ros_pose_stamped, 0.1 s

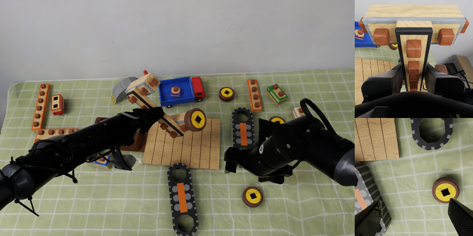R 236 -129 119, 9 22 -97, -18 -96 -23, 77. L 337 79 222, 61 -73 -32, -35 -60 72, 31. Camera 13 -3 711, 54 5 -84, 1 -100 -5
right_pose: {position: {x: 0.2364, y: -0.1293, z: 0.1188}, orientation: {x: -0.988, y: 0.093, z: -0.033, w: 0.116}}
right_gripper: {position: 0.0775}
left_pose: {position: {x: 0.3367, y: 0.0789, z: 0.2222}, orientation: {x: 0.812, y: -0.006, z: 0.376, w: 0.447}}
left_gripper: {position: 0.0312}

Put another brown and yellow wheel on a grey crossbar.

right_pose: {position: {x: 0.2234, y: -0.1445, z: 0.0946}, orientation: {x: -0.997, y: 0.047, z: -0.019, w: 0.063}}
right_gripper: {position: 0.0778}
left_pose: {position: {x: 0.3366, y: 0.0789, z: 0.2221}, orientation: {x: 0.812, y: -0.006, z: 0.376, w: 0.447}}
left_gripper: {position: 0.0177}
